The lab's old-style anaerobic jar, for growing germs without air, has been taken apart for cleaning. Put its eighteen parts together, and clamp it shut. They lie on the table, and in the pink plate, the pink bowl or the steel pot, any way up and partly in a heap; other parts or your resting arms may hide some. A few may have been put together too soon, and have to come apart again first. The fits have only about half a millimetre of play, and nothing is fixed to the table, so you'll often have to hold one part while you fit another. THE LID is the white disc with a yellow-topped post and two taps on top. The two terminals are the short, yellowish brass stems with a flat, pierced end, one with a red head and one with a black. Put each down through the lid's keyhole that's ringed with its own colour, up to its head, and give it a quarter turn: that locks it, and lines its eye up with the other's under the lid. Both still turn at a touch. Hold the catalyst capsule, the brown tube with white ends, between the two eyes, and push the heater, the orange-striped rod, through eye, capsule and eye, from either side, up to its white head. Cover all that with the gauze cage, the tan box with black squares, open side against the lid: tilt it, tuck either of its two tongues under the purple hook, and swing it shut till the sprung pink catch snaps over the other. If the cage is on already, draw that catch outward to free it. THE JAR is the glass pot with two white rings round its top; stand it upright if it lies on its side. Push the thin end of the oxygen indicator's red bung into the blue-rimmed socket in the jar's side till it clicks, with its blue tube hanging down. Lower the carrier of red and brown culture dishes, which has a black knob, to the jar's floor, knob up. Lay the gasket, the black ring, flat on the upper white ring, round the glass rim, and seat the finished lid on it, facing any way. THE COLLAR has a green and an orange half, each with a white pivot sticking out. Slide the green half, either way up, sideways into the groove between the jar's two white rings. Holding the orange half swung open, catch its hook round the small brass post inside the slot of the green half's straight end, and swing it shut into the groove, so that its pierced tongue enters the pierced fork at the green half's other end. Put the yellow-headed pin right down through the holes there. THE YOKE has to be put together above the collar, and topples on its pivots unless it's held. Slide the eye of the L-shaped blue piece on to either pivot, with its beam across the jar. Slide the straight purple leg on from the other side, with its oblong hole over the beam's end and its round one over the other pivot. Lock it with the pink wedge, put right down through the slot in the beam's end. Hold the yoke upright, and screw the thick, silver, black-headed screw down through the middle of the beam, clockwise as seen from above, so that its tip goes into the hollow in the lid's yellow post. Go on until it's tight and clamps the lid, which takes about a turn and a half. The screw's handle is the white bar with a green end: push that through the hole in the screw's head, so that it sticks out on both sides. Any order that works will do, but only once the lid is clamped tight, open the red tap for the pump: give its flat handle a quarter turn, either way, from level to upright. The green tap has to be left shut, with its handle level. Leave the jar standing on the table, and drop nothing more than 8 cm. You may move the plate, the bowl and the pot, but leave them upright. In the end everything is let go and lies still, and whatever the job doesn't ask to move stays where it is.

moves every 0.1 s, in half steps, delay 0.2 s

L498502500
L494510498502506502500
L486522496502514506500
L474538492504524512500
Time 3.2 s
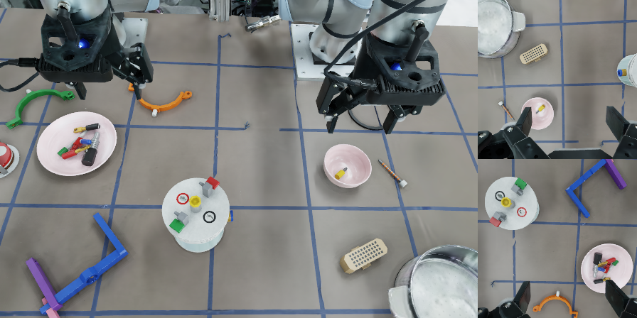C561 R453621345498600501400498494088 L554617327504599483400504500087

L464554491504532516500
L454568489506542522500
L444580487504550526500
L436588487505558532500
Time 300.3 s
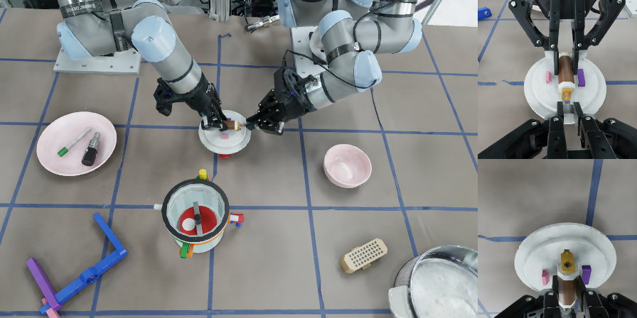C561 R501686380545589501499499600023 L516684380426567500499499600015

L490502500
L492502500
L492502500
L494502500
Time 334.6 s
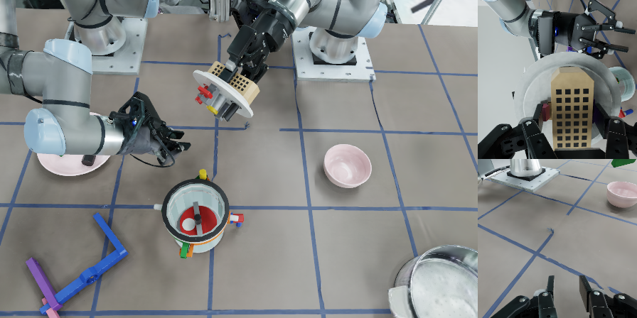C561 R478677361567564538550499413033 L501629360443536426531593522062

L506470506474504496490
L504484504486502496490
L502492502492502498490
hold
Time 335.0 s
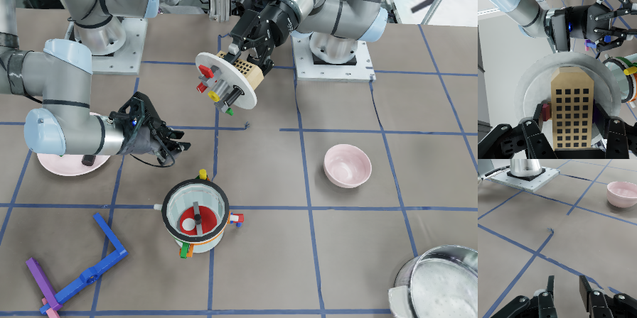C561 R478677361567564538550499413033 L502622361441523423534594503062

hold
hold
hold
hold
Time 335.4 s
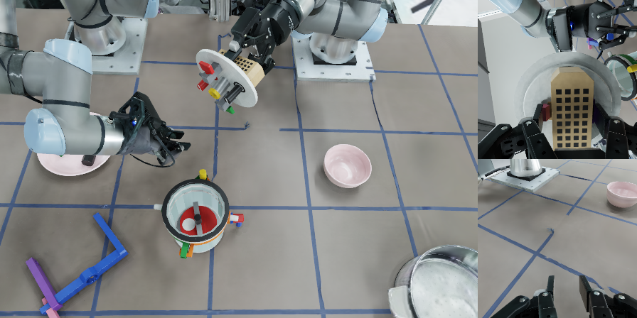C561 R478677361567564538550499413033 L502622362440521423534594500062

hold
R500498500502500500500
R502496500506500500500
R504492498512502500500
R506488496520502502500
R510484494528502502500
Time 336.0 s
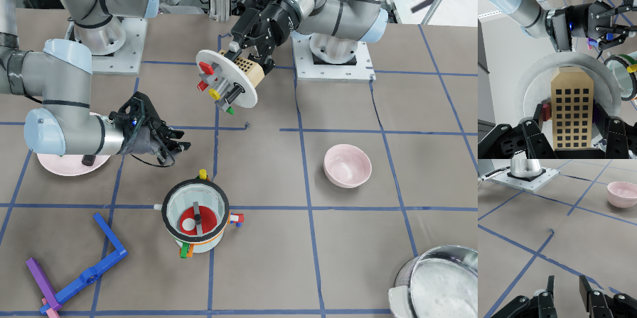C561 R478676361567564538550500413033 L502622361440522423534594500062

R512478492538502503500
R514470490546502503500
R516462490552502505500
R518454490558502505500
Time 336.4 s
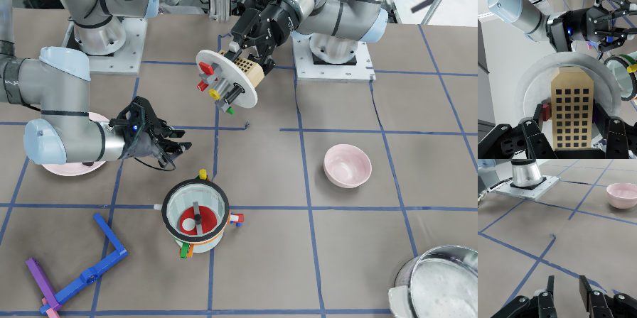C561 R479675360567560544549509413033 L502622361440522423534594500062

R520444490564502507500
R522436488568502507500
R522428488572502509500
R524420486574500511500
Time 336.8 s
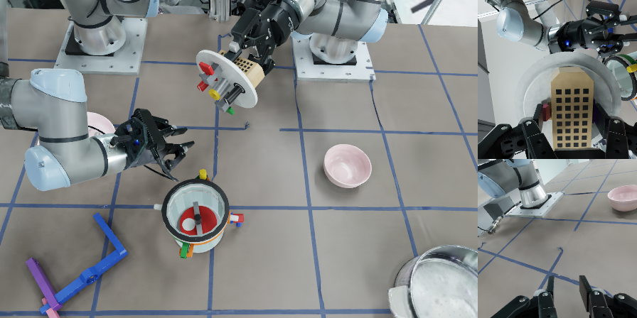C561 R481669359566549557548530418033 L502622361440522423534594500062

R524412484576500511500
R526406482578498513500
R526400480578498513500
R526398478578496515500
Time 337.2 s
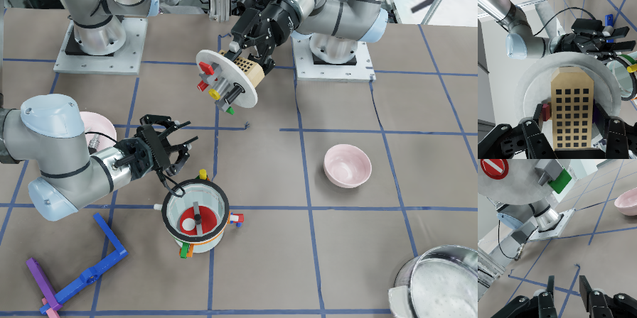C561 R483660358565532569546556431033 L502622361440522423534594500062

R526396476576496515500
R526396474574496515500
R526398472570496515500
R524402470566496515500
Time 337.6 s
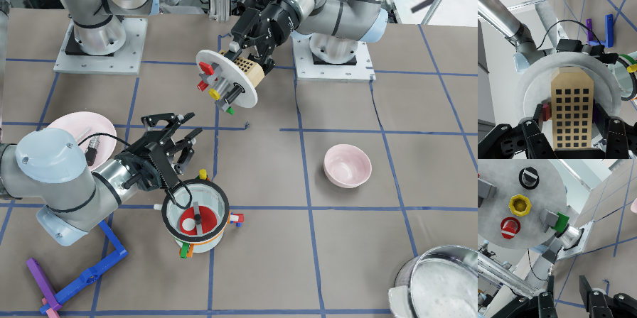C561 R486648355562512577543577453033 L502622361440522423534594500062

R524410470562494513500
R522418472556494513500
R520428474550494511500
R516438476542496509500
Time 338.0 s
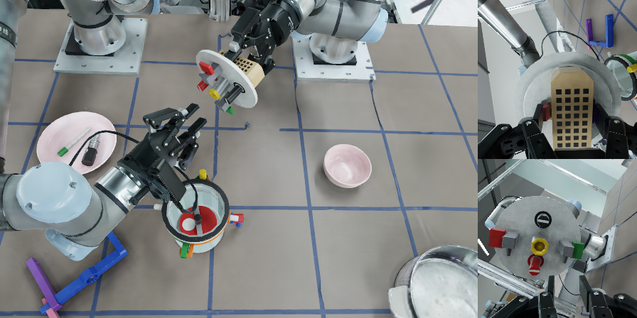C561 R489636352561493579539590478033 L502622361440521423534594500062

R514450480534496507500
R510464486524498506500
R506478490514498504500
R504488494508498502500
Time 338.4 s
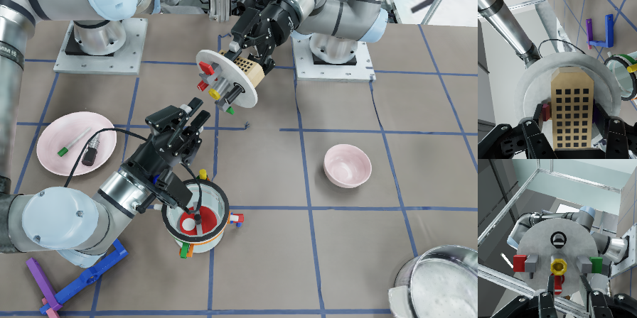C561 R491628349560481578535593496033 L502622361440521423534594500062

R502496498
hold
hold
hold
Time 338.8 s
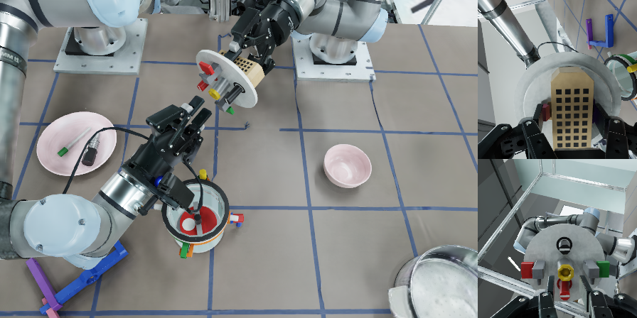C561 R492626348559478577534594500033 L502622361440521423534594500062

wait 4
R504498504
R508496508
R512494514
R516492520500502502500
R516492522
R516492522
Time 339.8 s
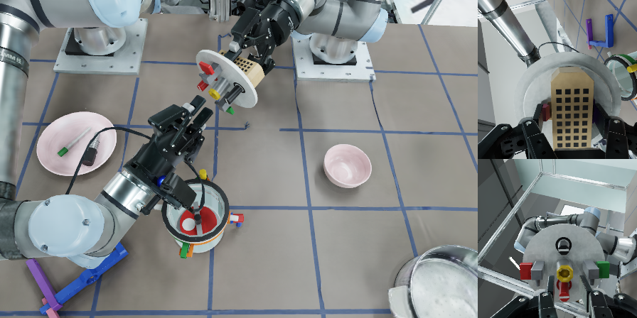C561 R492626349559478578534594501033 L502622361440522423534594500062

R514492520
R514492518
R512492518
R512494516
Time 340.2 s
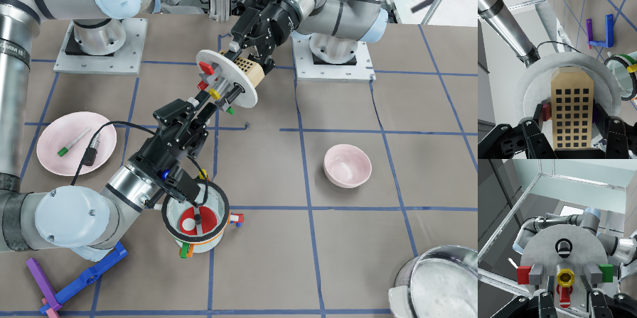C561 R494625351560478577533594501033 L502622361440522423534594500062

R510494514
R510494514
R508494512
R508494512
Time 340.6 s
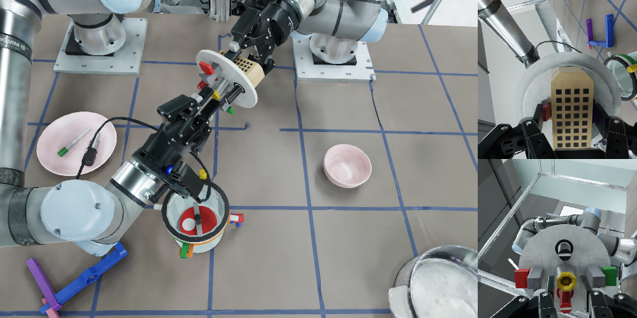C561 R496625353560478577533594501033 L502622361440522423534594500062

R506496510
R506496510
R506496508
R506496508
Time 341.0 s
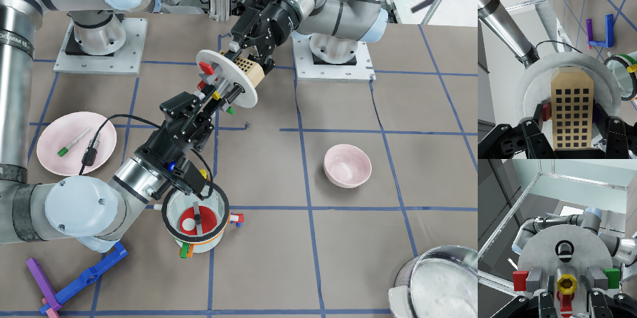C561 R497625354560478577533594501033 L502622361440522423534594500062

R506496508
R506496508
R504496506
R504496506
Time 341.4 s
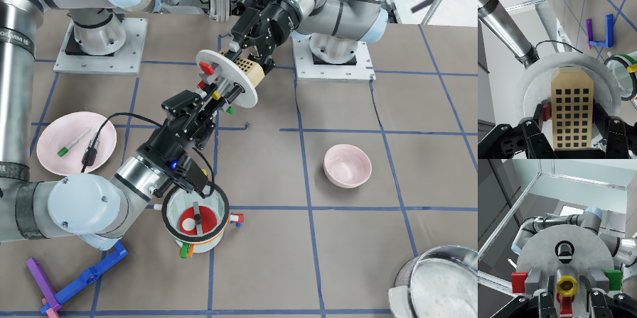C561 R497624355560478577533594501033 L502622361440522423534594500062

R504496506
R504496506
R506496508
R504496506
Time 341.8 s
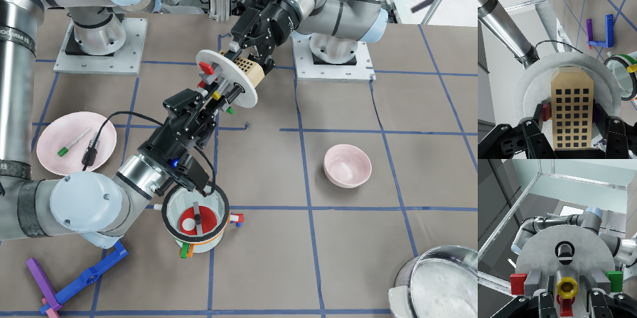C561 R498624356560478577533594501033 L502622361440522423534594500062

R504496506
R502496504
R502496502498500500467
R500498502498500500467
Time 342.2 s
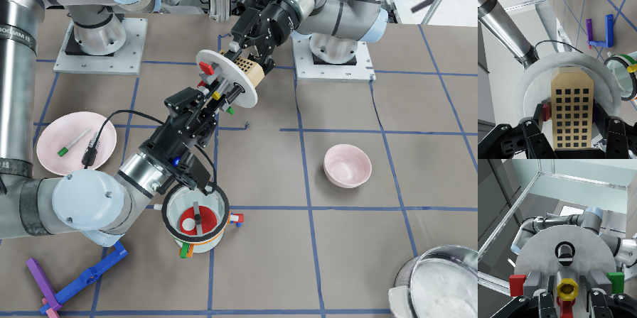C561 R498624356560478577533594501033 L502622361440522423534594500062

R500498500500500500467
R500498500
R500498500500500500475
R500498500500500500476
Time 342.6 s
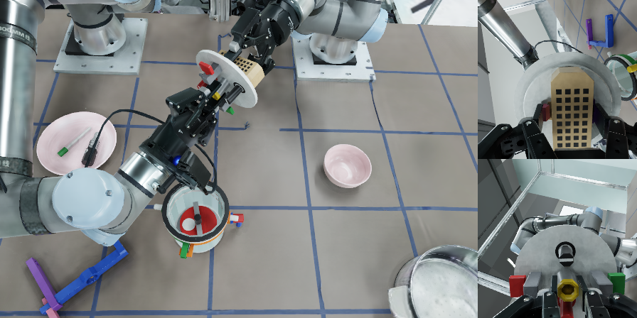C561 R498624357560479577533594500025 L502622361440522423534594500062

R500498500500500500476
R500498500500500500476
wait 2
L500500500500500500520
L500500500500500500520
L500500500500500500520
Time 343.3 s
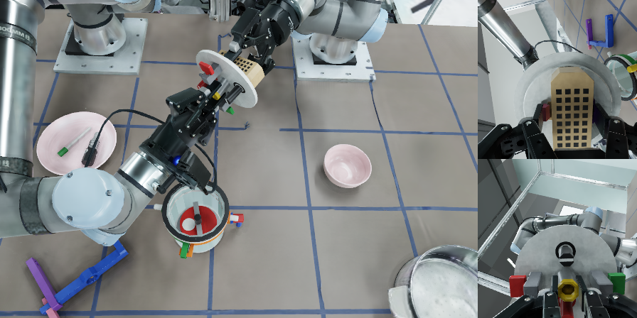C561 R498624357560479577533594500025 L502622361440522423534594500062

L500500500500500500520
L500500500500500500516
hold
hold
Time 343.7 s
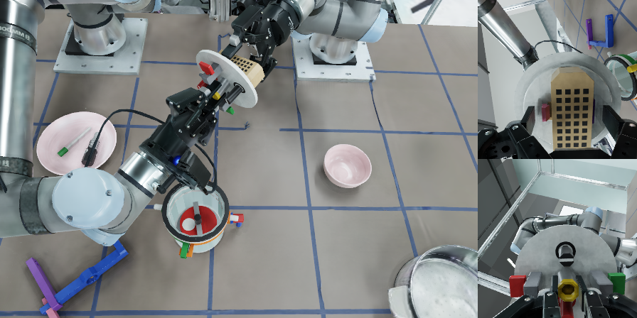C561 R498624357560479577533594500025 L502622361440522423534594500081

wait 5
L502500504
L506498508
L508496512
L510496514
L512496514
L510496514
L510496512
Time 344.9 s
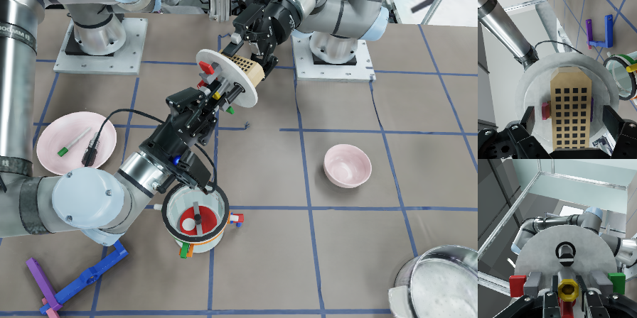C561 R498624357560479577533594500024 L503621363440521423534594500082

L508498512
L508498510
L508498510
L506498508
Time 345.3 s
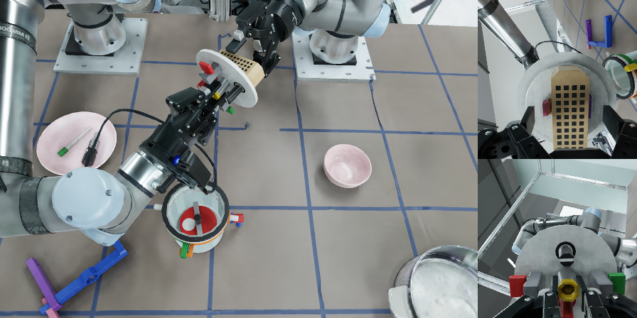C561 R498624357560479577533594500024 L504621364440521423534594500082

L506498508
L506498508
L506498508
L506498508
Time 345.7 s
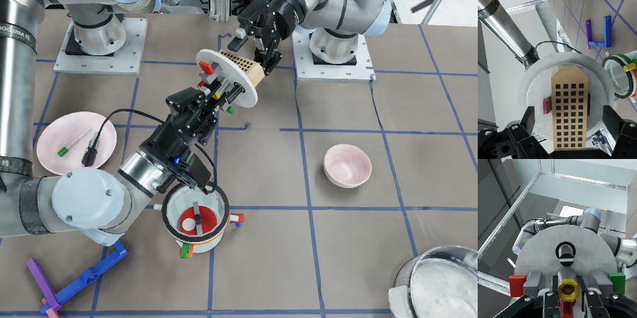C561 R498624357560479577533594500024 L505621365440521423534594500082

L506498508
L506498506
L504498506
L504498506
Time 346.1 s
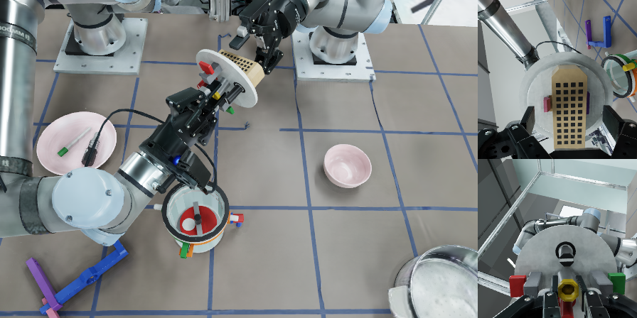C561 R498624357560479577533594500024 L506620366440521423534594500082

L504498506
L504498506
L504500506
L504500504
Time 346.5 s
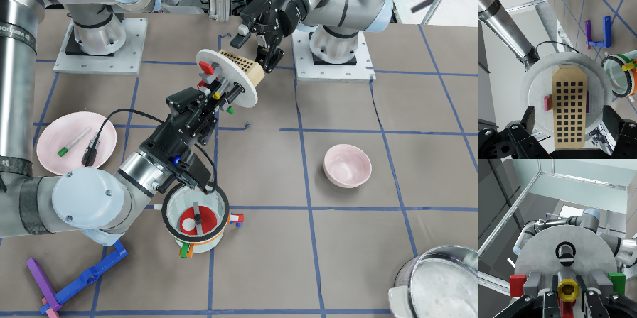C561 R498624357560479577533594500024 L506620367440521423534594500082

hold
hold
hold
hold
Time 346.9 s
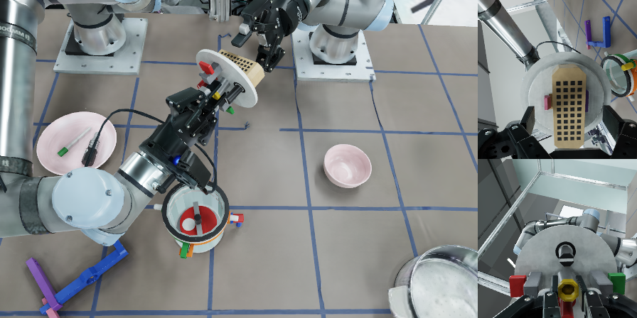C561 R498624357560479577533594500024 L507620367440521423534594500082

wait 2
L504496504
L518488512
L536476527502500498500
L553468545
L563464563
L565468577
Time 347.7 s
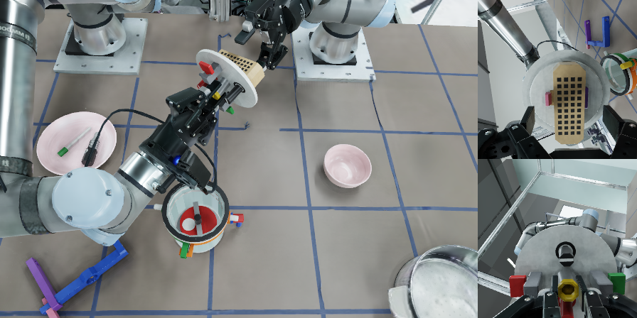C561 R498624357560479577533594500024 L509619368440522423534594500082

L557480583
L547492579
L533502569
L521506552498500502500
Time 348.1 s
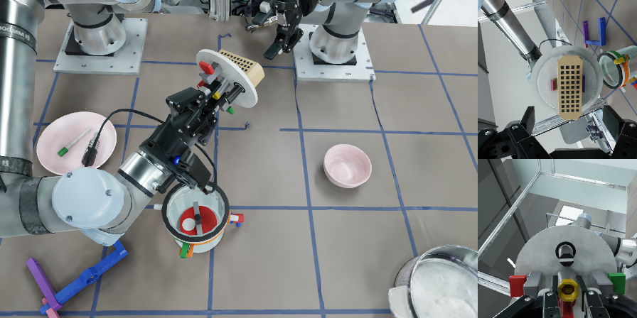C561 R498624357560479577533594500024 L516615377441523423535594501082

L513506534
L506504520
L502502510
L502502504
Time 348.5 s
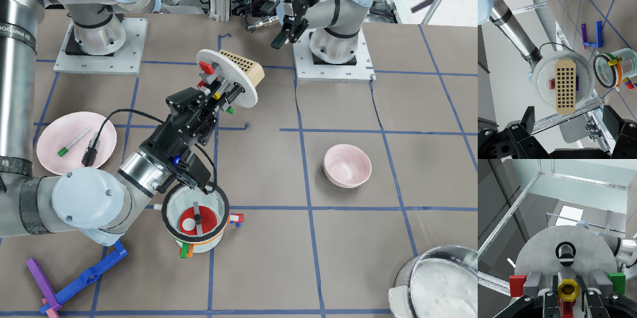C561 R498624357560479577533594500024 L520615384441522423535594500082

hold
hold
L500502496504500504500
L502504482516498512500
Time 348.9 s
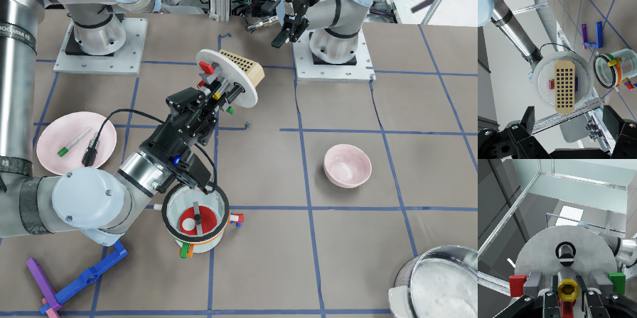C561 R498624357560479577533594500024 L520615385440522423534594500082

L503510462534498525500
L505516436555496539500
L509528410575496555500
L510540386595492568500
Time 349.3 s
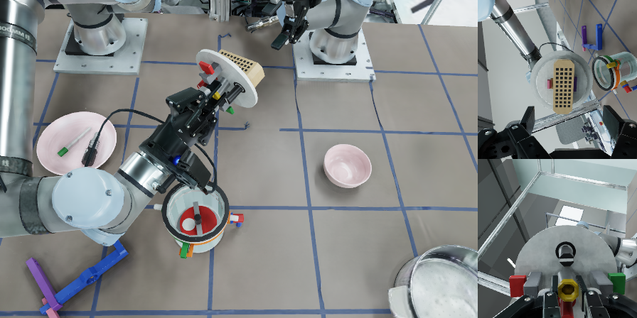C561 R498624357560479577533594500024 L520616383440523424530595506082

L512558368611490578500
L516574354623484586500
L518592348631482588500
L520606348633478588500
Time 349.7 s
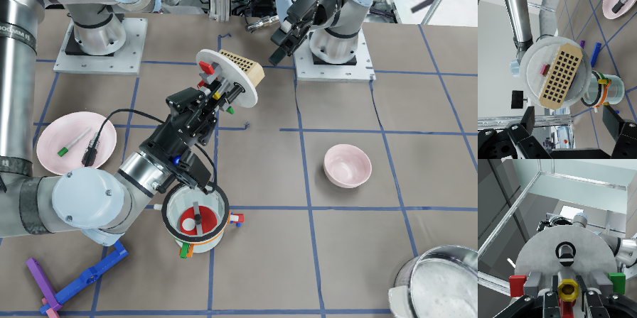C561 R498624357560479577533594500024 L521620371434533433504591541082

L520618354631476582500
L520622366625476576500
L516620382613478564500
L514606404595482552500
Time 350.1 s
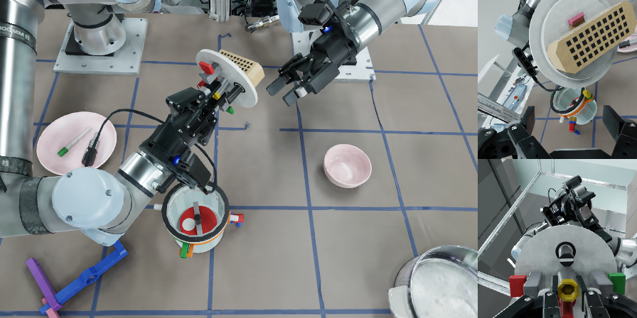C561 R498624357560479577533594500024 L524632353425541447472553580082

L509584430571486539500
L505556456546490525500
L504534474526494514500
L502518486514496508500
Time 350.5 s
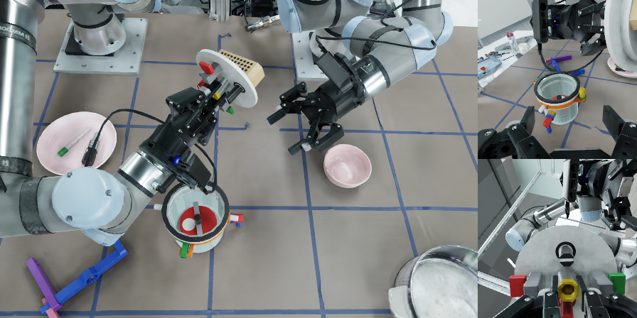C561 R498624357560479577533594500024 L525644341419542458458508590082

L500510492506498504500
L500506496
L498504498
hold
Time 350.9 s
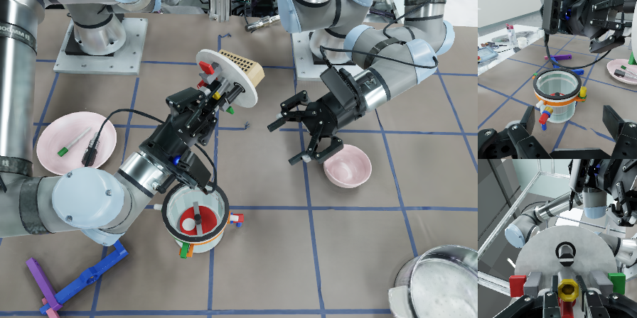C561 R498624357560479577533594500024 L526647338418541460456499590082

hold
L488506492
L464518481
L439530469
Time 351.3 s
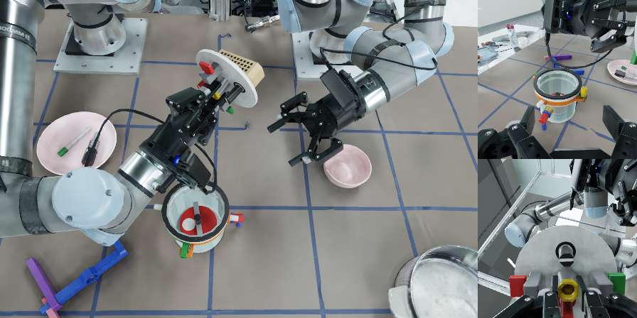C561 R498624357560479577533594500024 L526647338418541460455498589082

L431534467
L444528475
L462518485
L478510492
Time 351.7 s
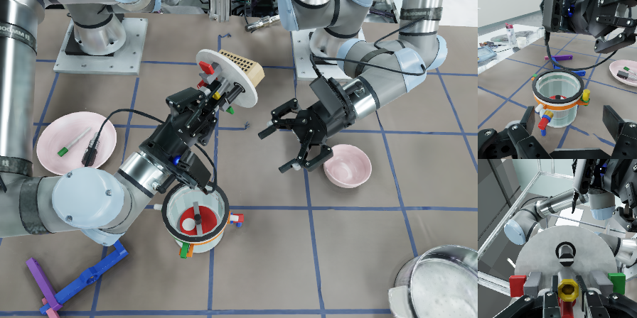C561 R498624357560479577533594500024 L520650335418541460456498590082

L490504496
L496502498
hold
hold
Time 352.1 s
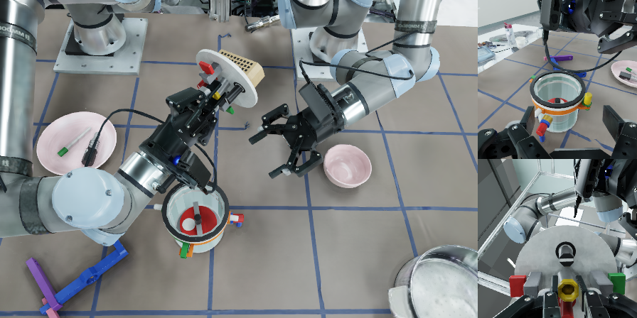C561 R498624357560479577533594500024 L517652334418541460456498590082

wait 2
R500502504496500496490
R494504512482496488490
R488510526460490477490
R481520536433480463490
R471530542409470447490
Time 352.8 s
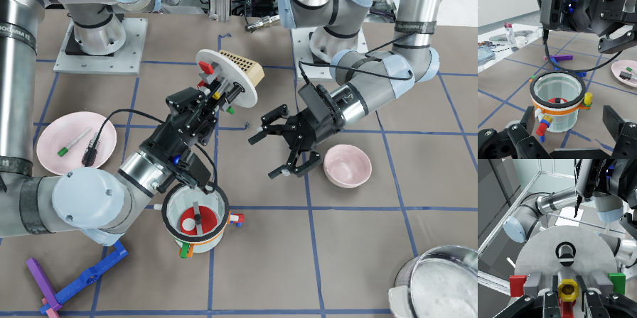C561 R498624357559479578535594498024 L516652334418541460456498590082

R465542541389458436490
R458552527373446426490
R454560503363434420490
R456560475357422418490
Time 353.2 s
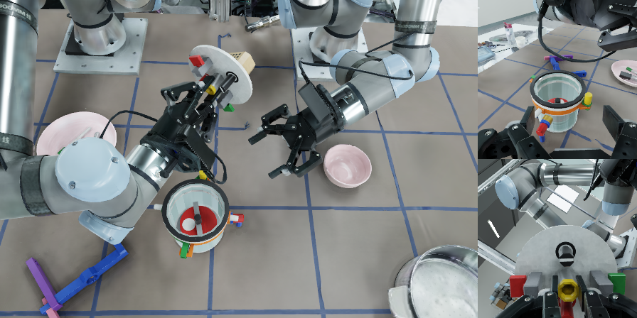C561 R495627362548497588553580473024 L516652334418541460456498590082

R457552443357414422490
R465538413359408428490
R470520390367408438490
R478500378377412448490
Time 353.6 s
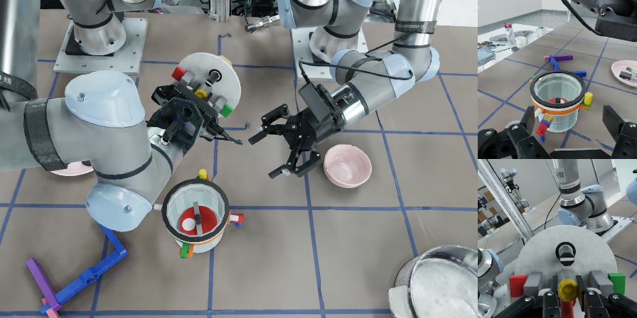C561 R490634361527538589584535459024 L516652334418541460456498590082

R486482378393420460490
R492472392414432471490
R497472416436450481490
R499478444458468489490
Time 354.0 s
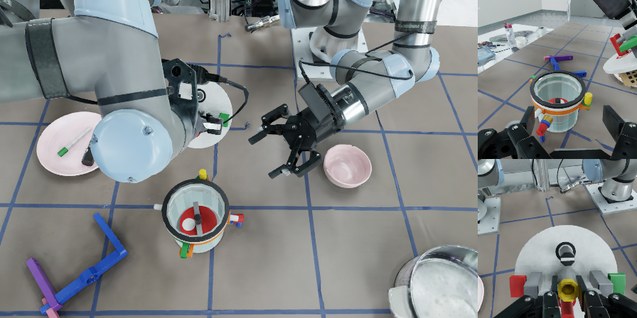C561 R486636348511575565599498485024 L516652334418541460456499590082

R499484464474482494490
R500490480486490496490
R500494490494494498490
R500498496
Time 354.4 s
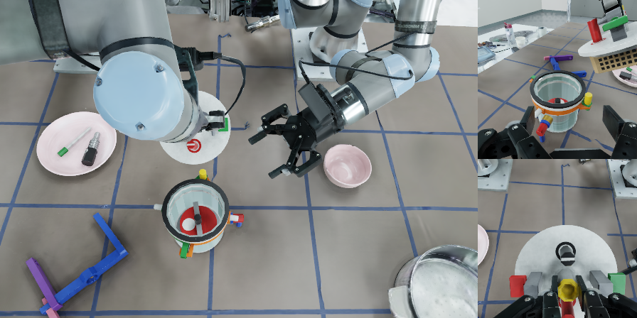C561 R486633340507587550600491503024 L516652334418541460456498590082

R502498498
hold
hold
hold
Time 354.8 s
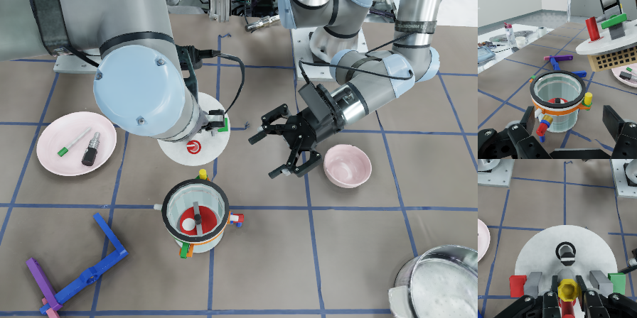C561 R486633339506587548599490505024 L516652334418541460456498590082

R500504494498500500490
R500518484492494498490
R501538468482486498490
R501558450472478496490
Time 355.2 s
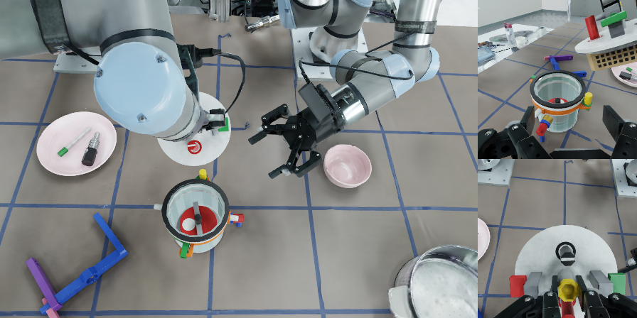C561 R486632339506588548599490505024 L516652334418541460456498590082

R503574434460470495490
R503582420452464495490
R503584412446458495490
R503582412444456497490
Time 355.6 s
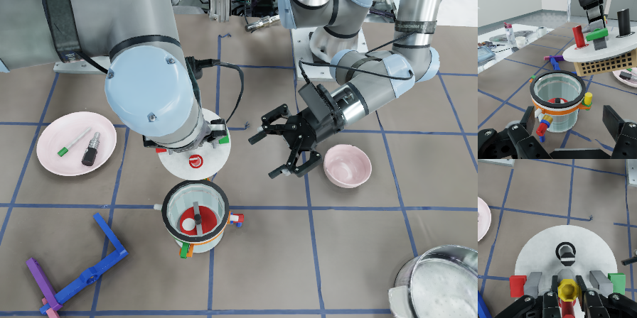C561 R486638333504592538598489514024 L516652334418541460456498590082

R503574416446458499490
R503562426450462499490
R501548438458468501490
R501534456468476501490
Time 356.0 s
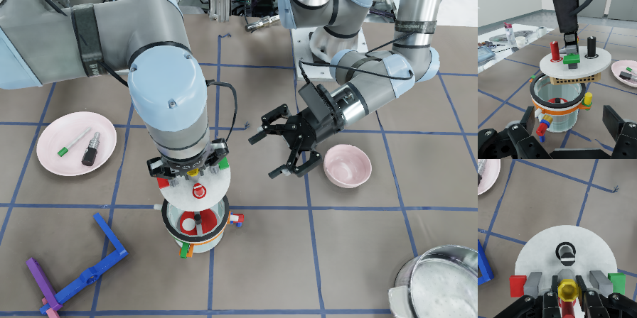C561 R487648322501599517594493534024 L516652334418541460456498590082

R500520472478484500490
R500512486488492500490
R500506494494496500490
R498504498
